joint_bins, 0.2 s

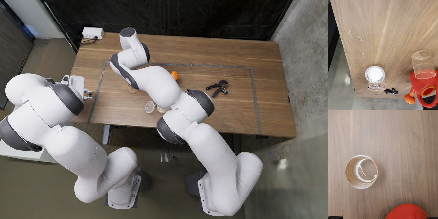R joints 53 51 -23 -67 19 115 -12, 595 230 183, 1 1 -100, 100 -5 1, 68. L joints 42 19 4 -123 -45 94 15, 404 460 187, 14 -86 -50, 99 17 0, 9. Camera -35 25 1100, 38 2 -92, 6 -100 0

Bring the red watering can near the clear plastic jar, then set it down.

122 125 127 122 129 131 127 208 128 128 128 128 128 128 128 29
